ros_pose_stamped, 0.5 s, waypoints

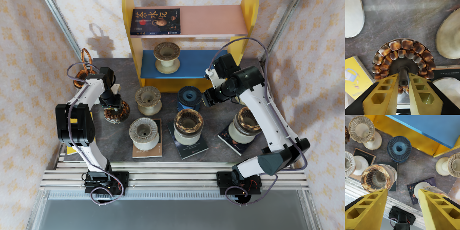R 272 -174 282, 35 16 -92, 43 -90 0, 56. L 343 296 93, 10 0 -100, -1 -100 0, 15. Camera -177 -13 949, 48 1 -87, 0 -100 -1
right_pose: {position: {x: 0.2716, y: -0.1738, z: 0.2816}, orientation: {x: -0.956, y: -0.217, z: -0.194, w: 0.042}}
right_gripper: {position: 0.0561}
left_pose: {position: {x: 0.3425, y: 0.2960, z: 0.0934}, orientation: {x: 0.999, y: -0.006, z: 0.048, w: 0.002}}
left_gripper: {position: 0.0150}

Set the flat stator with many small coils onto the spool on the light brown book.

right_pose: {position: {x: 0.2713, y: -0.1739, z: 0.2818}, orientation: {x: -0.956, y: -0.217, z: -0.194, w: 0.042}}
right_gripper: {position: 0.0562}
left_pose: {position: {x: 0.3433, y: 0.2969, z: 0.0973}, orientation: {x: 0.998, y: -0.006, z: 0.055, w: 0.002}}
left_gripper: {position: 0.0000}
